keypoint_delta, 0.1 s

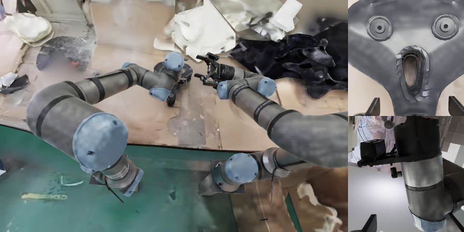R 104 596 556, -96 -28 7, -12 18 -98, 88. L 5 814 620, -2 93 35, 100 4 -5, 88. Camera 959, 2 89 46, 100 -2 0

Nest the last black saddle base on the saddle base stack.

R500500500 L501478493495500501504501500
